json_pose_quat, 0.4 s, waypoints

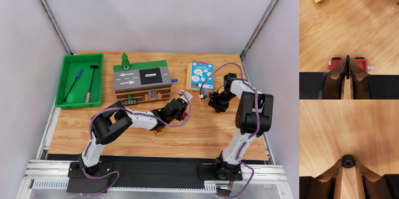R 335 -346 17, 7 25 -97, 97 -25 1, 23. L 310 -144 61, 67 -60 -44, -67 -74 1, 5. Camera -164 19 960, 51 1 -86, 2 -100 0
{"right": {"position": [0.335, -0.346, 0.017], "rotation": [0.077, -0.783, -0.608, -0.106], "gripper": 0.023}, "left": {"position": [0.310, -0.144, 0.061], "rotation": [0.192, 0.792, -0.301, 0.495], "gripper": 0.005}}

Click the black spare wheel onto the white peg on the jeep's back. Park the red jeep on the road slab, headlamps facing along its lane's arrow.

{"right": {"position": [0.333, -0.344, 0.039], "rotation": [0.078, -0.782, -0.610, -0.105], "gripper": 0.001}, "left": {"position": [0.312, -0.143, 0.086], "rotation": [0.193, 0.792, -0.302, 0.494], "gripper": 0.000}}
